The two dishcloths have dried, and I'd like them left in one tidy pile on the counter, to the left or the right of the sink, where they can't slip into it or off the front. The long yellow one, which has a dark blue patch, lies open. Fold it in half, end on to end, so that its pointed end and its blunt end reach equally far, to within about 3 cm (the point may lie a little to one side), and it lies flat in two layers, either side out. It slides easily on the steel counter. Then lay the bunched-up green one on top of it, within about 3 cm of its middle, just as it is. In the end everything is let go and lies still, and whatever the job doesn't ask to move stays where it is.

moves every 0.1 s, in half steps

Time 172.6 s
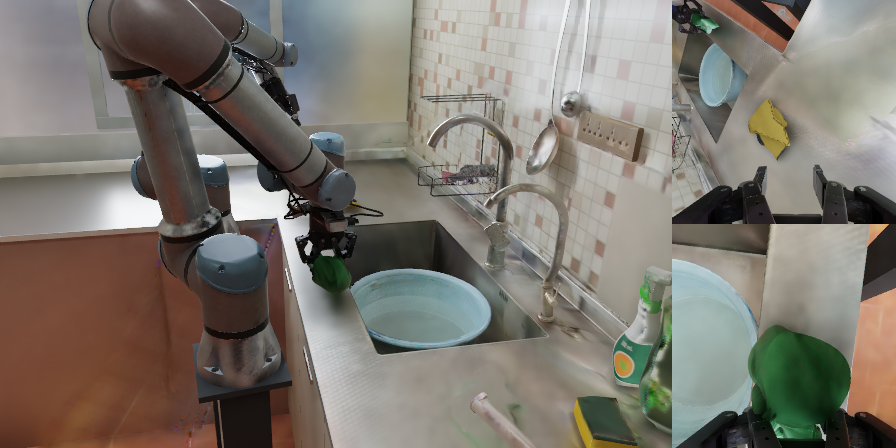C523 R494649532499600503404500472051 L465606710544581461439559553051

R493380561
R488374590
R482394633503498500490
R477414668
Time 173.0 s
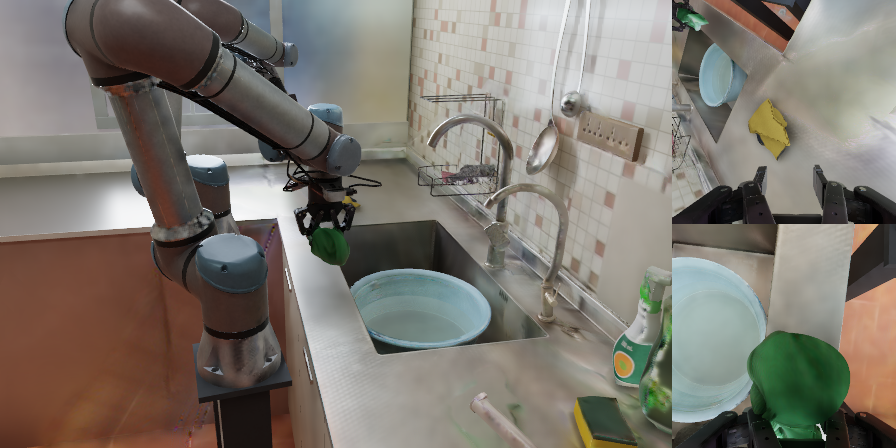C523 R493635542499600503404500471051 L465606710544581461439559553051

R473440695
R471458714
R469470723
R467478729
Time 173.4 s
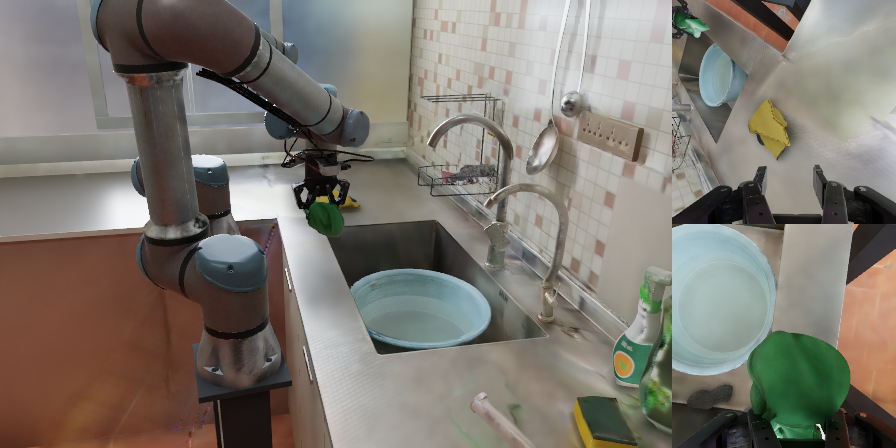C523 R490629566499600504404500471051 L465606710544581461439559553051

R469482730503498500490
R473484731
R480488732
R486490731
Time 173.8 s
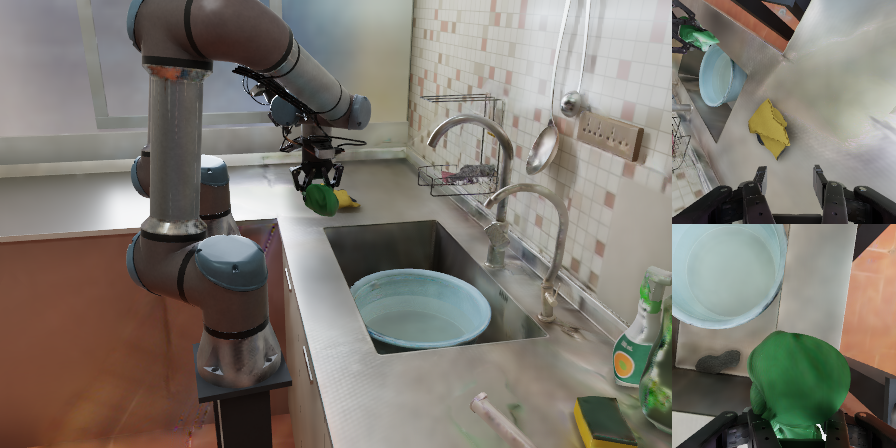C523 R488627594499600505405501470051 L465606710544581461439559553051

R495492733
R503496732
R515500730503500500490
R523502729
